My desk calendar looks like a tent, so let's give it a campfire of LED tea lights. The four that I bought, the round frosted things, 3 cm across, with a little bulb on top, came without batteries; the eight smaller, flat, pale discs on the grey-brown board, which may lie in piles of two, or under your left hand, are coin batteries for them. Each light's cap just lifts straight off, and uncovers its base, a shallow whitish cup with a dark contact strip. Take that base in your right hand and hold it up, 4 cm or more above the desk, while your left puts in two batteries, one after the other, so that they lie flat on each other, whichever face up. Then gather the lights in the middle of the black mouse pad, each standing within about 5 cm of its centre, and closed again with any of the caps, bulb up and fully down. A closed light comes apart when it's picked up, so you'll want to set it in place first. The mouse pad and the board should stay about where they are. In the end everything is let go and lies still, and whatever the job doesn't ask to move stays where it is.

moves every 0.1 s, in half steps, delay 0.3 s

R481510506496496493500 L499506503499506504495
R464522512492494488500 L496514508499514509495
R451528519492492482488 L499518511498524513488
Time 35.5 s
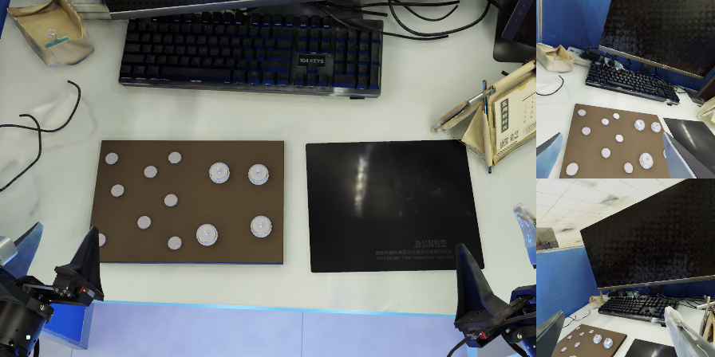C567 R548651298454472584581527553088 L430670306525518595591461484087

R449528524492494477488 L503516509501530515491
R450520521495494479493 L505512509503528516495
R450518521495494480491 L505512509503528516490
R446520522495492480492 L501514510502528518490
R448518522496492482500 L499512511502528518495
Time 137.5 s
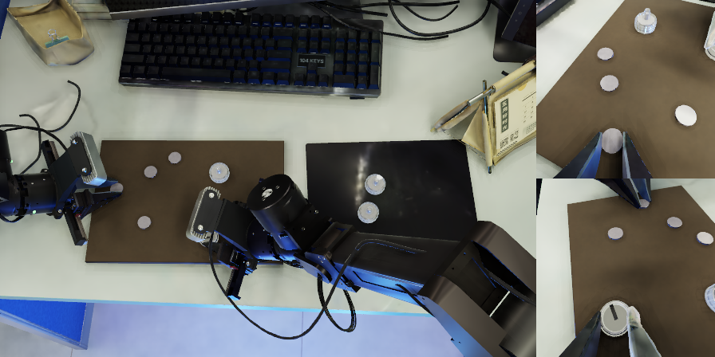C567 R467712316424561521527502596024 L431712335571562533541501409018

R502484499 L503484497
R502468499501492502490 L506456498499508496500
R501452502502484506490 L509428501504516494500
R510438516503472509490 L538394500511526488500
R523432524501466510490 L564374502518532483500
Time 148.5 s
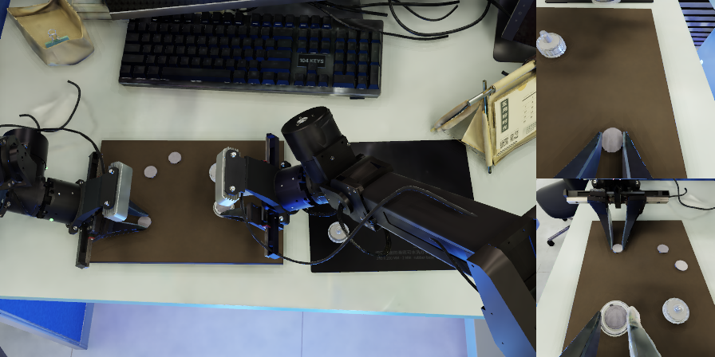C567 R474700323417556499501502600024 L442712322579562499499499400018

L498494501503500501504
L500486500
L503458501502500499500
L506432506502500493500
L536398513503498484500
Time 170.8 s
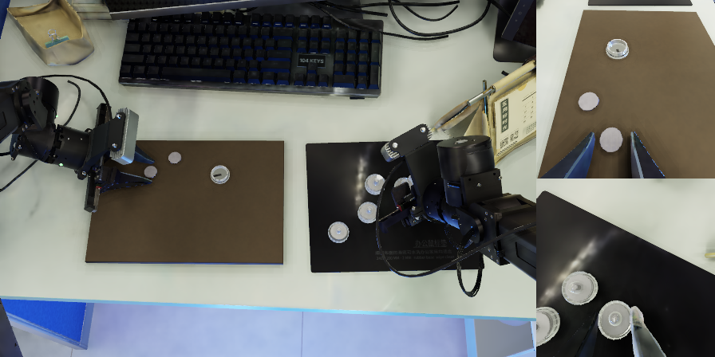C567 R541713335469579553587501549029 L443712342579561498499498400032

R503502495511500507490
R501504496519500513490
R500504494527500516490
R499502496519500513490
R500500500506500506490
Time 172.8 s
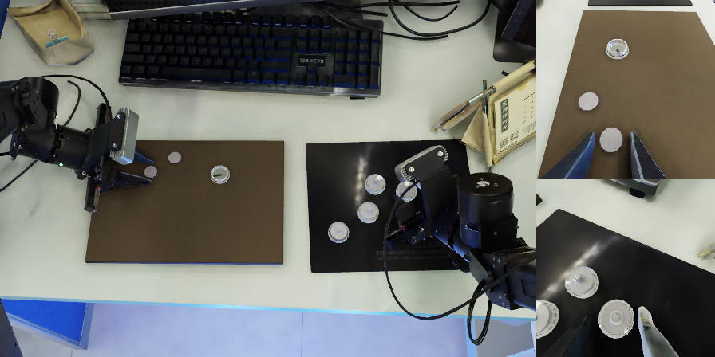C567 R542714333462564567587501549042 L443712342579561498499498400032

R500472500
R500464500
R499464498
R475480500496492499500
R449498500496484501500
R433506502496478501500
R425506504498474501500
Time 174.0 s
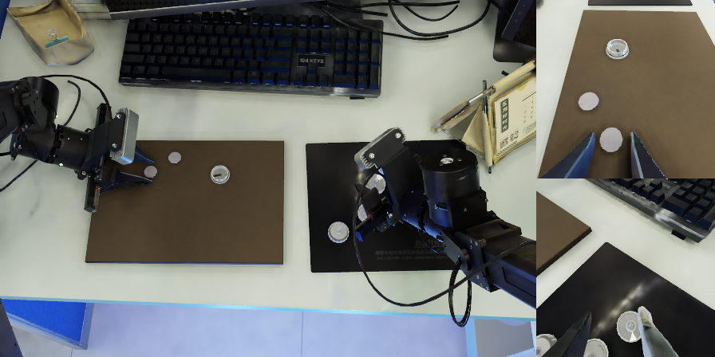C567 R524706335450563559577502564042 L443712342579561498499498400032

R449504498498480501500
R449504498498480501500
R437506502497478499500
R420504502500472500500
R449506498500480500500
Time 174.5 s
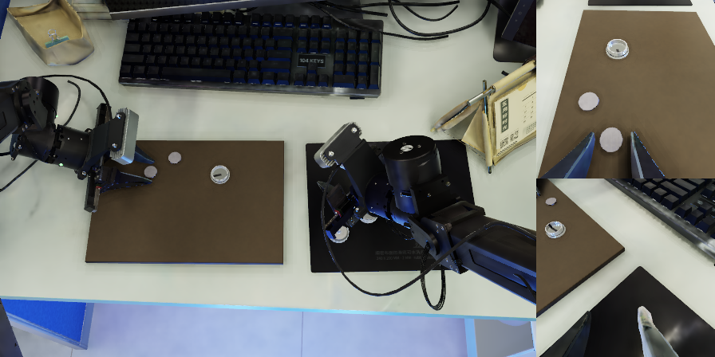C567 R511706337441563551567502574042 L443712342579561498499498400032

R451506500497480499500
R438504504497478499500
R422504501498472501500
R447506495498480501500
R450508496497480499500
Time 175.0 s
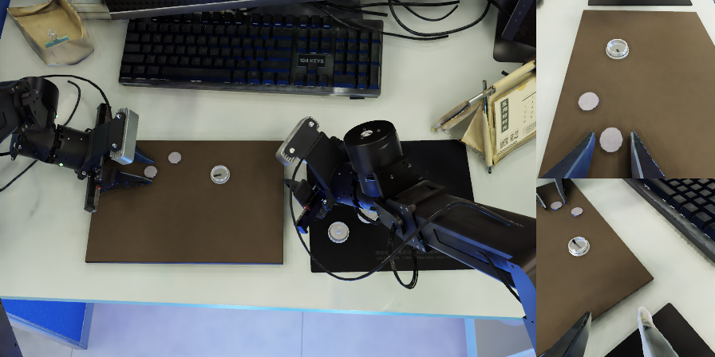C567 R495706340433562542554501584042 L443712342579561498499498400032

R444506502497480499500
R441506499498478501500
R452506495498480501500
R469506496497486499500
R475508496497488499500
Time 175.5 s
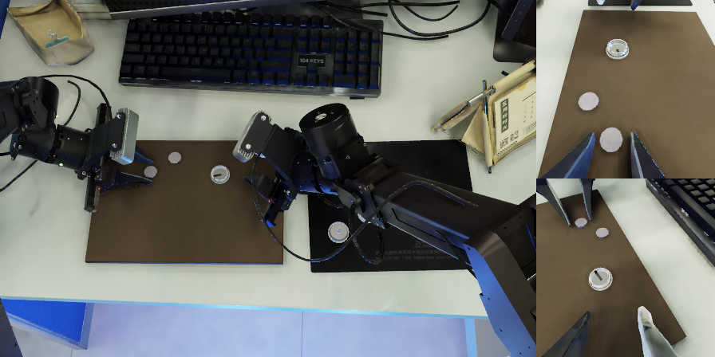C567 R481706341428562531540501592042 L443712342579561498499498400032

R478512497498488501500
R477512495498488501500
R481510494498490501500
R482508496500490500500
R484508495500492500500
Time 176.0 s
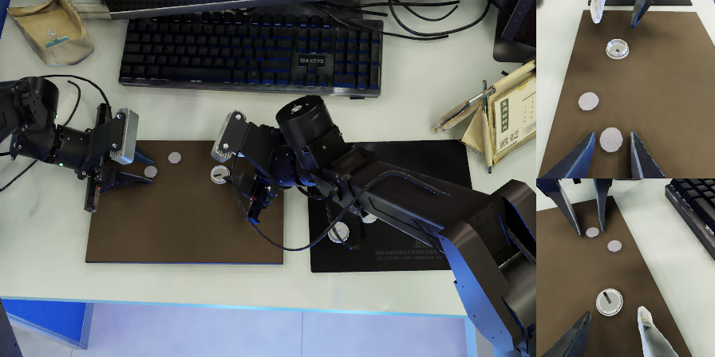C567 R475708341425562525533502594042 L443712342579561498499498400032

R484508495498492501500
R485506494498492501500
R492506496497494499500
R496504495
R498502494
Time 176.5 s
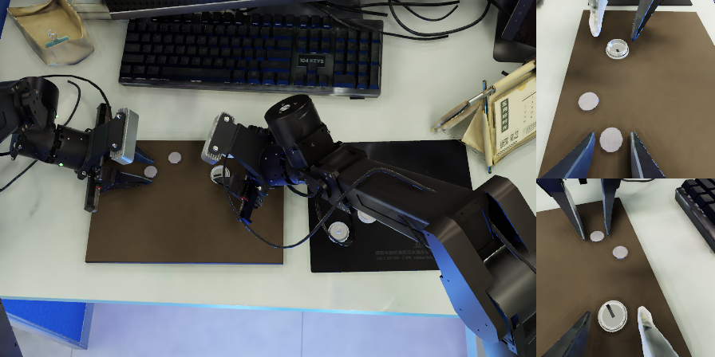C567 R471709342424561523529501596042 L443712342579561498499498400032

R498504494
R498502494
R499502496
hold
hold
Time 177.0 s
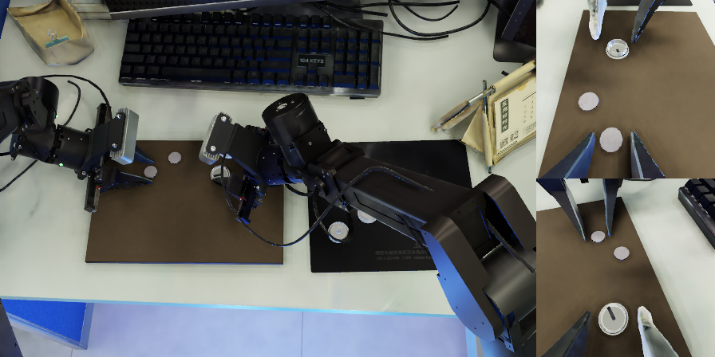C567 R471709341424562521528502596042 L443712342579561498499498400032

hold
hold
R500506500
R501512497
R501514497
R500512500
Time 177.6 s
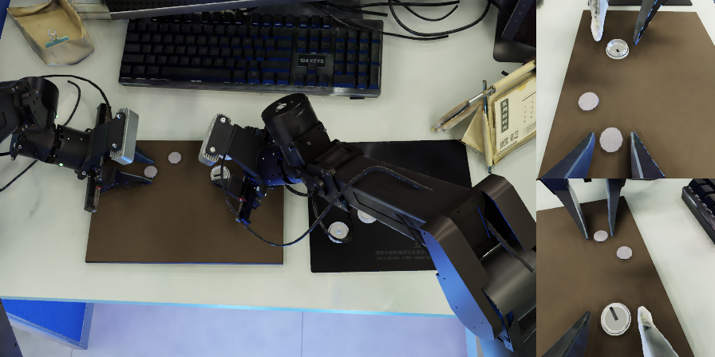C567 R471710341424562520527502596042 L443712342579561498499498400032

R498510501
R498506501
hold
hold
hold
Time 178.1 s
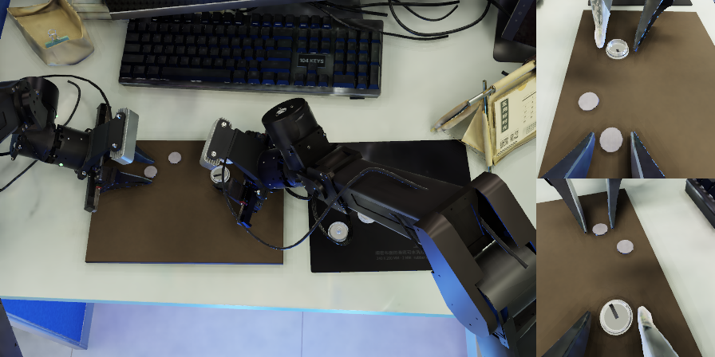C567 R471712341424562520527502596042 L443712342579561498499498400032

R500500500501500502473 L499502498501500502479
R500500500501500502473 L499502498501500502479
R500500500500500500484 L500500494497500503489
R502500499500500500492 L499500492494500502494
R502500499500500500492 L499500492494500502494
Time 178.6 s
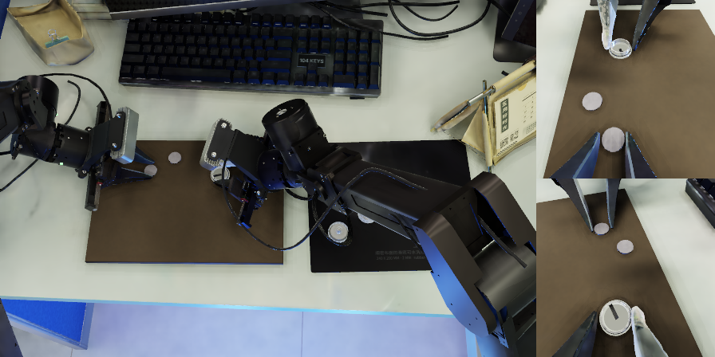C567 R471712341424562520527502596024 L443712343579561500499501400019

R502500499500500500492 L499500492496500501493
R502492499 L500492494496500501504
R502486499 L500484494
R502472499499492503490 L503460495497500499490
R501460502501484504490 L508432499
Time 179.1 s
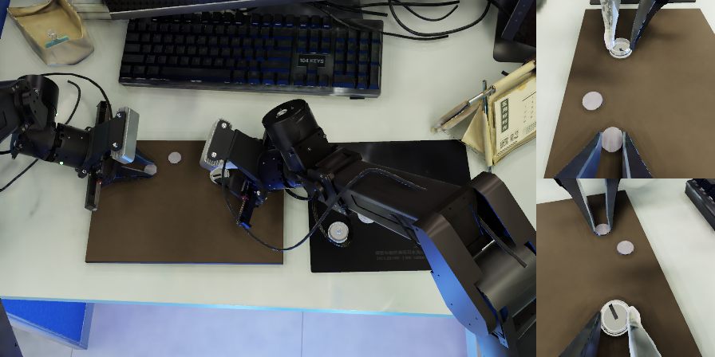C567 R471712341424561520527502596024 L443712343579562499499500400019

R503442503503474508490 L537400504504498486504
R506432500503466509490 L567372511507496477500
R511450496503470508490 L588398510506498475500
R515472495502478506490 L590430510506496473500
R515488495501486504490 L579452509506496473500
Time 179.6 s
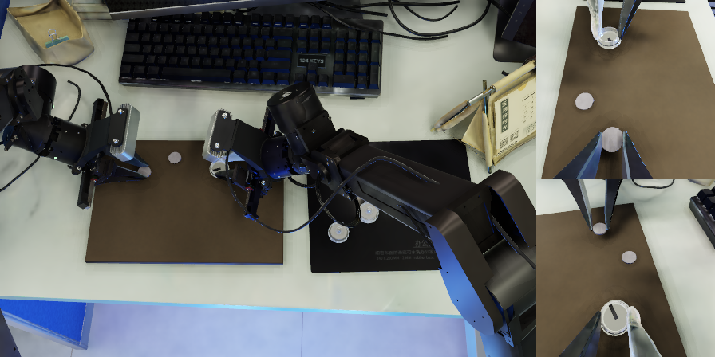C567 R471704342420559509514503599024 L445703340573568495498496400018

R512488498501488504490 L568450513507496472500
R506490498501492502490 L551448512508498474500
R501494497 L546450510506500475500
L547454507506500475500
L546454505506502475500
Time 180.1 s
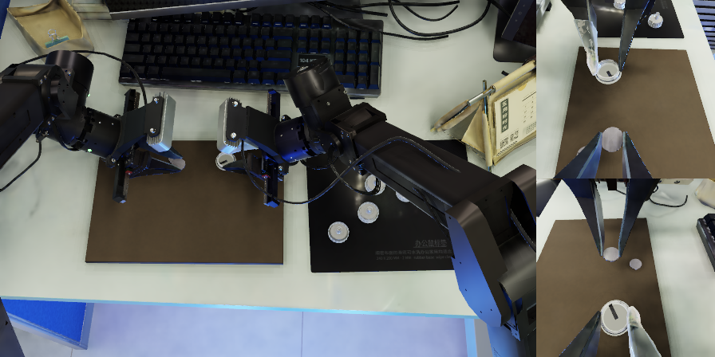C567 R474700341417556501502502600024 L457700340575566496499495400018

L542452507506502475500
L538452506506502475500
L540452506506502475500
L542452505506502475500
L539452504506502475500
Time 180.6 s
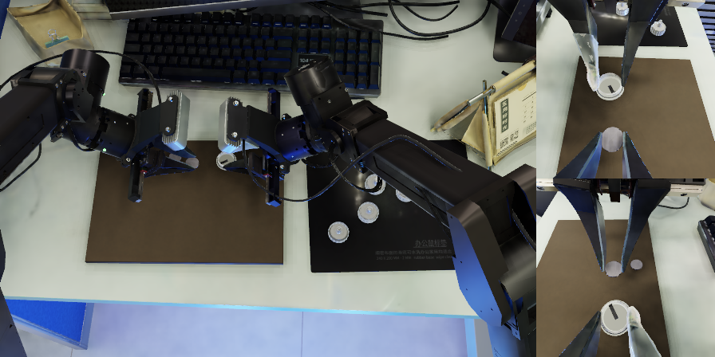C567 R474700341417556500502502600024 L462700340575566497500495400018

L531450504506502475500
L525452504506504475500
L525452504507504477500
L525452504507504477500
L523452505507504477500
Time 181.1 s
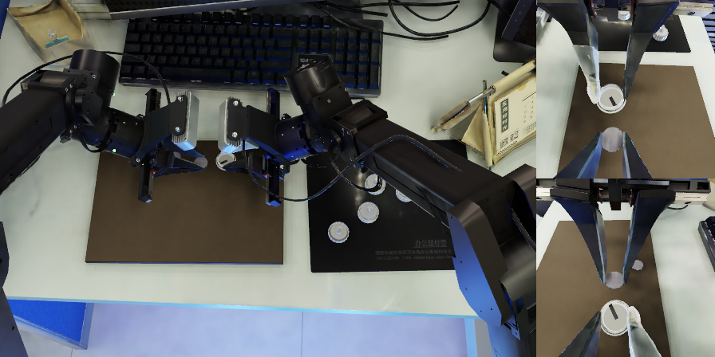C567 R474700341417556500501502600024 L465700340576565498501495400018

L520460502504504480500
L515470501503504484500
L510480499501502489500
L508488497499502492500
L504494499
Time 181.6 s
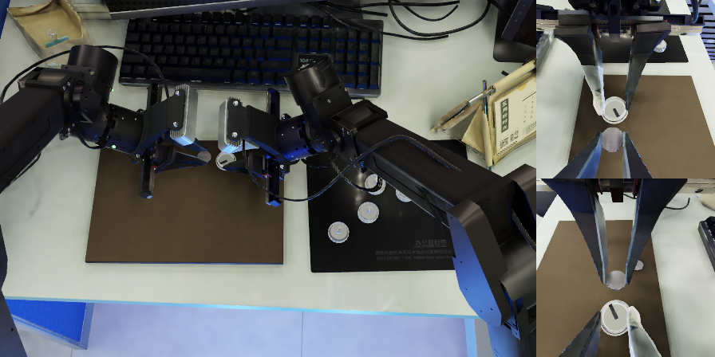C567 R474700341417556500501502600024 L466696341579561498500497400018

hold
hold
hold
hold
L511502501
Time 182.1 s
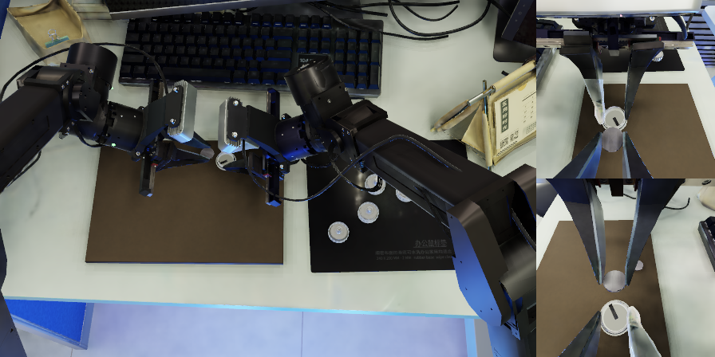C567 R474700341417556500501502600024 L468693341582557498499498400018

L519502500
L522502501
L513502502
L509506501
L511510501
L515512499
L515512499
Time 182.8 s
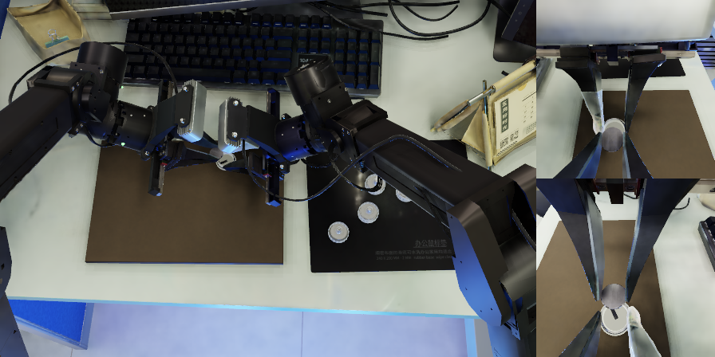C567 R474700341417556500501502600024 L471693341582557497498498400018

L509510501
L501510502
L497508503
L496508501
L498508501
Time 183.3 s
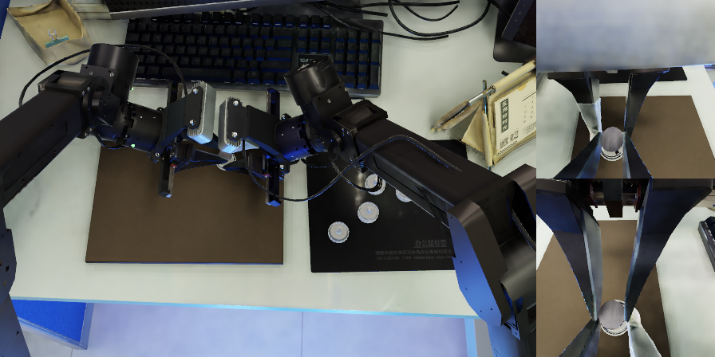C567 R474700341417556500501502600024 L474694341583556497498498400018

L498508501
L496506501
L498504501
hold
hold
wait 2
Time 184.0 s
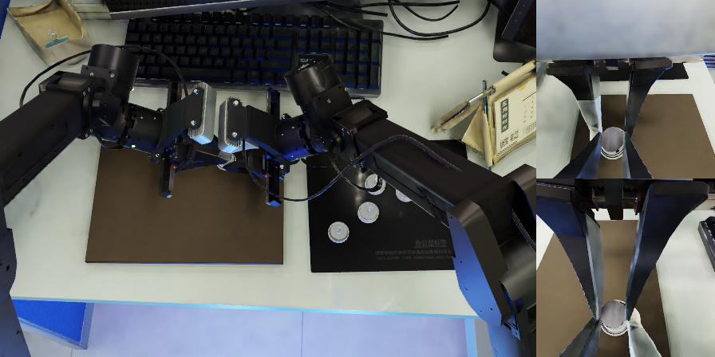C567 R474700341417556500501502600024 L474695341582557497499498400018

L500500500500500500515
L500500500500500500515
L500500500500500500509
hold
hold
hold
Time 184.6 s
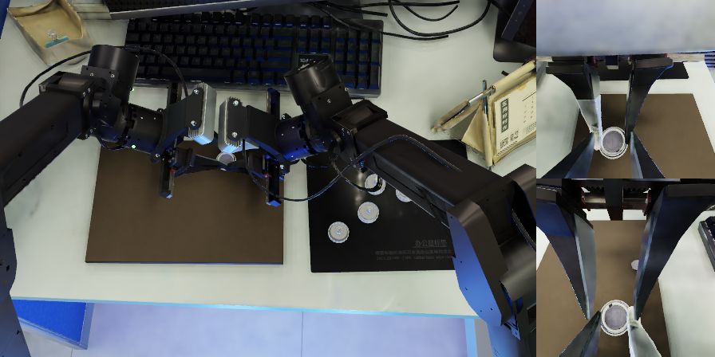C567 R474700341417556500501502600024 L474695341582557498499498400032

L485494501
L473488501
L460496507501500502500
L460504512
L449518517501502504500
L439524520
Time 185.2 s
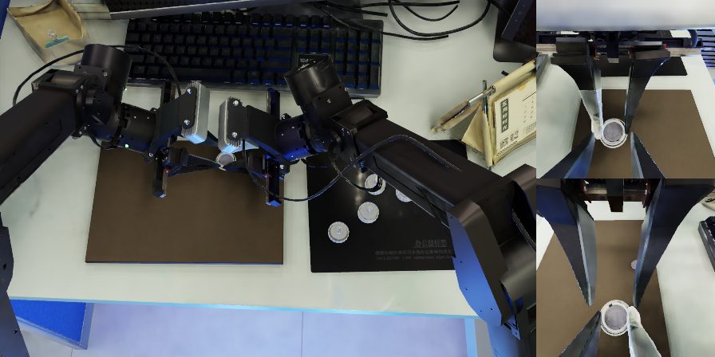C567 R474700341417556500501502600024 L469694342582558498499497400032

L443522517501502504500
L455532511502502506500
L469538508
L475538508
L477530508501502504500
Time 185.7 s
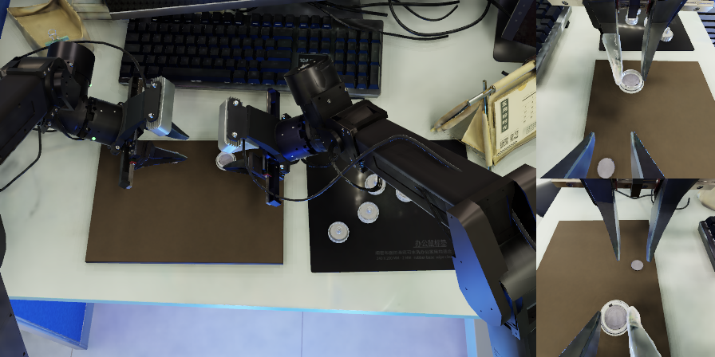C567 R474700341417556500501502600024 L457700346580560499500498400032

L484518508
L492516503
L497516499
L497516499
L498516501
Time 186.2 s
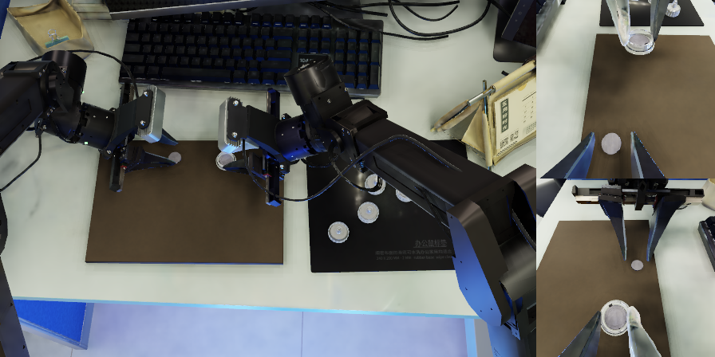C567 R474700341417556500501502600024 L453707348578562498499498400032

L498516501
L497516499
L497514499
L497508499
L497504499
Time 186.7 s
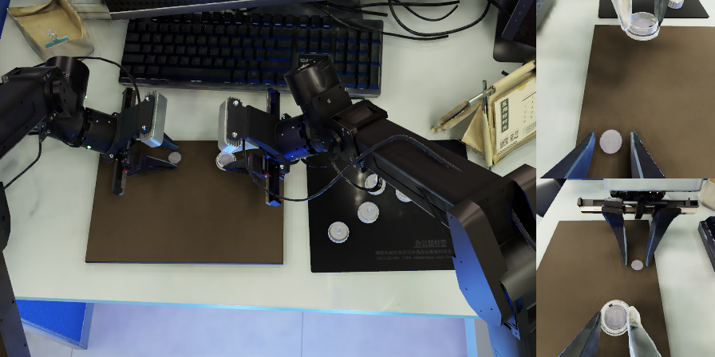C567 R474700341417556500501502600024 L452712348578562498499498400032

L497504499
L497504499
L497504499
L497504499
L497504499
L497504499
L497504499
L497504499
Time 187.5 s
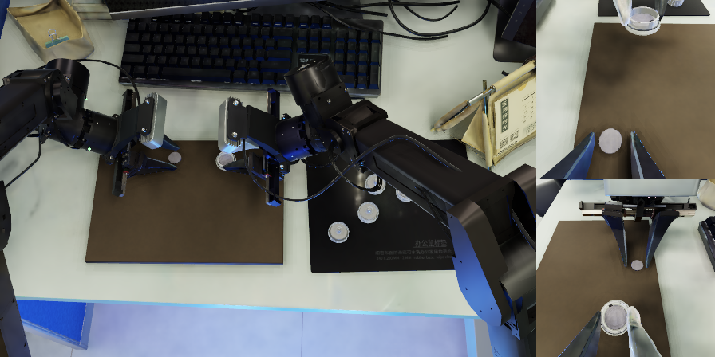C567 R474700341417556500501502600024 L452712348579561498499498400032

L497504499
L497504499
L497504499
L497504499499500504480
L499504498499500504480
L499502496497500503489
L501502496497500503494
L501502496499500503494
L499502496499500503494
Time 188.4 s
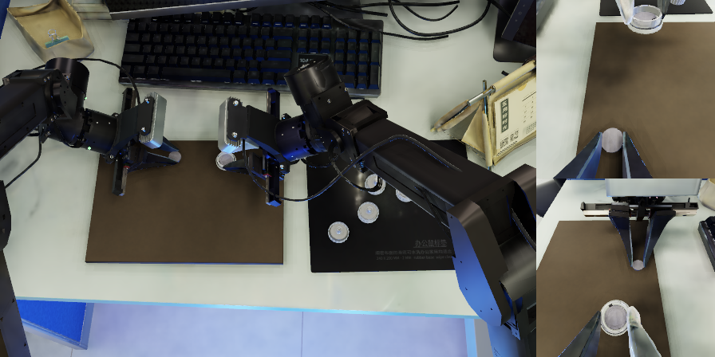C567 R474700341417556500501502600024 L452712349579562499499500400018

L499494498499500503504
L499486498
L499466498499500498500
L503446501
L520412502504500488500
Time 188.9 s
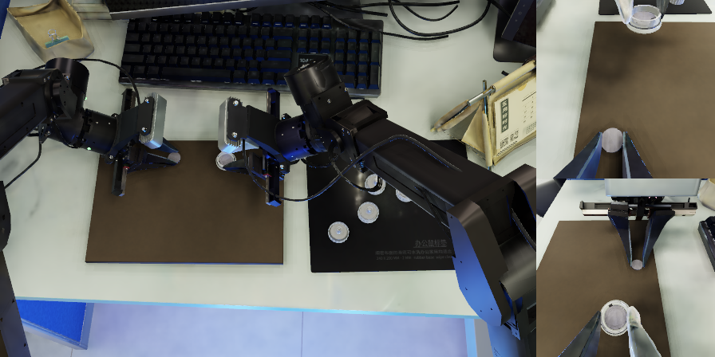C567 R474700341417556500501502600024 L452712348578563498499498400018

L533384504509500482500
L549402496508500480500
L560434490506500479500
L558456489504500482500
L549458496506498481500
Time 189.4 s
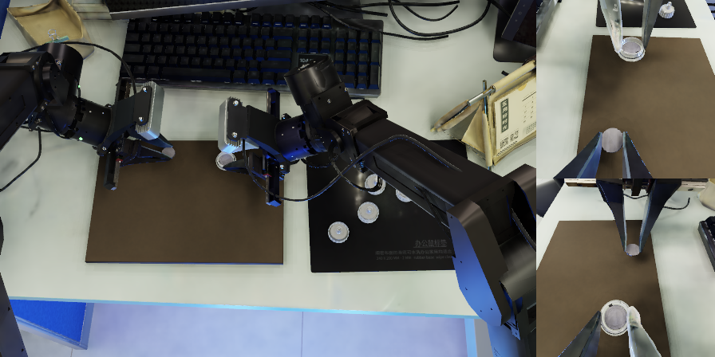C567 R474700341417556500501502600024 L454699345576565496499496400018

L537458504508498480500
L534462506509500482500
L532466502507502483500
L534466501507502483500
L530468502507502483500
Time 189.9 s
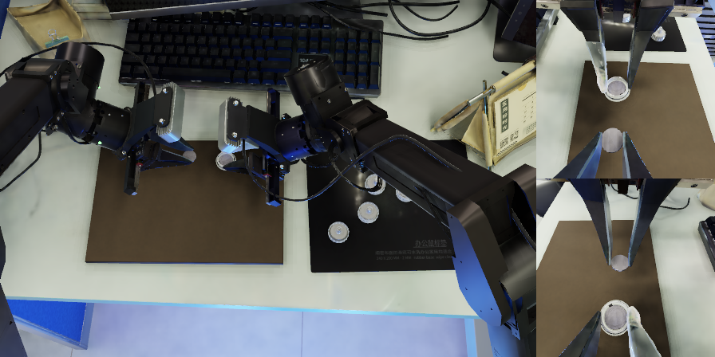C567 R474700341417556500501502600024 L461697342577564497500495400018

L530466502509502482500
L530466502509502482500
L530466502509502482500
L523466505507502483500
L519466506507502483500
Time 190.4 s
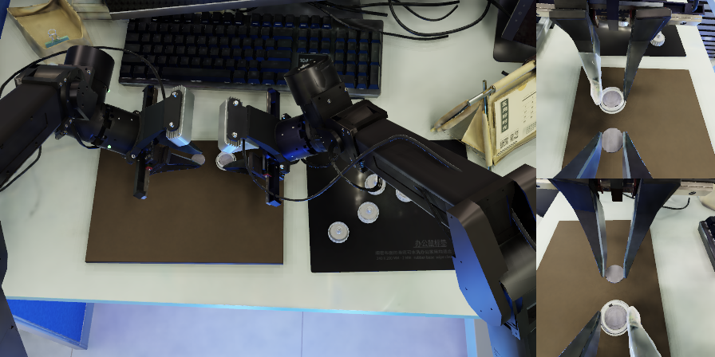C567 R474700341417556500501502600024 L465697340577563497500495400018

L517466507507502483500
L517466507507502483500
L517466507507502483500
L515466506507504483500
L512474504506502485500
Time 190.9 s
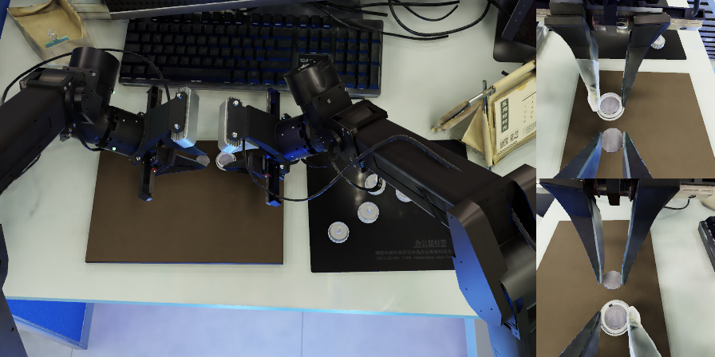C567 R474700341417556500501502600024 L466697340577563497501495400019

L509484501503502490500
L505490503
L503496501501500497490
hold
L500498500500500500504
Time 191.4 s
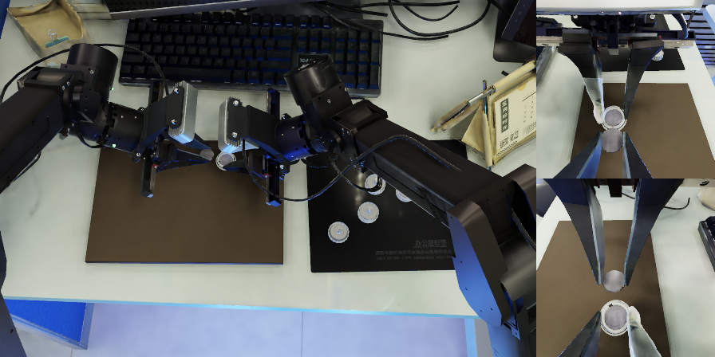C567 R474700341417556500501502600024 L468694341582558498499498400019

hold
hold
hold
hold
L511500501
